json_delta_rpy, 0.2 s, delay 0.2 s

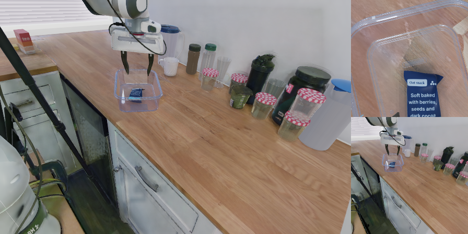R 537 263 122, 1 -1 -100, 68 -73 1, 79. Camera 76 -365 468, 61 52 -60, 70 -71 10

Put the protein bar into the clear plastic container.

{"arm": {"position": {"x": 0.4, "y": 0.0, "z": -0.1}, "grip": 1.00}}
